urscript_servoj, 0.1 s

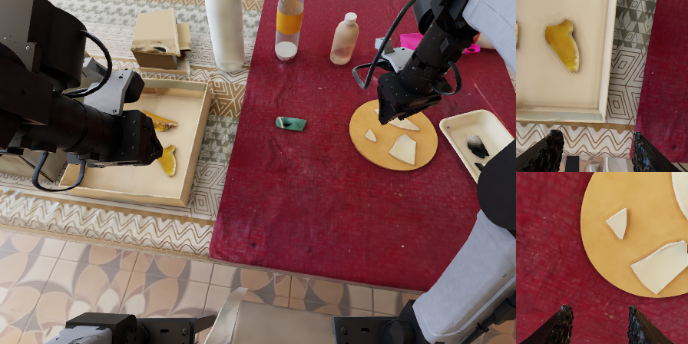R joints -4 117 109 -82 0 -20, 390 -253 128, -1 1 -100, 26 -96 -1, 37. L joints -3 75 72 -67 9 -4, 280 190 186, 32 -17 -93, -5 -99 16, 46. Camera 61 10 552, 44 0 -90, -1 -100 0
servoj([-0.0716, 2.0477, 1.9042, -1.4317, -0.0064, -0.3414]) # right
rq_move(155) # right
servoj([-0.0548, 1.3097, 1.2534, -1.1652, 0.1565, -0.0651]) # left
rq_move(131) # left

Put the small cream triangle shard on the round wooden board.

servoj([-0.0720, 2.0414, 1.9105, -1.4490, -0.0047, -0.3331]) # right
rq_move(154) # right
rq_move(129) # left
